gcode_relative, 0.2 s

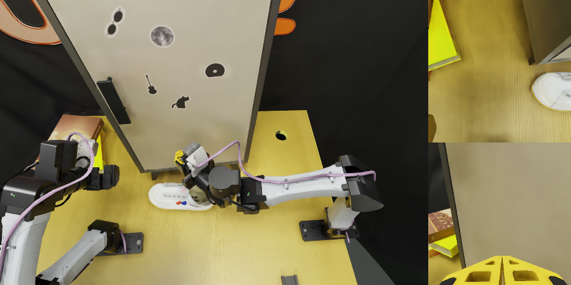R 160 111 332, 75 66 -2, 66 -75 3, 0. L 148 359 287, 59 -6 -80, -9 -100 0, 93. Camera -194 27 927, 55 -2 -84, -6 -100 -2

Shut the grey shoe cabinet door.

T1 G91 G1 X0.3 Y-0.5 Z1.4 A0.2 B0.0 C0.1 S0.2
T2 G91 G1 X0.0 Y0.0 Z0.0 A0.0 B0.0 C0.0 S94.4
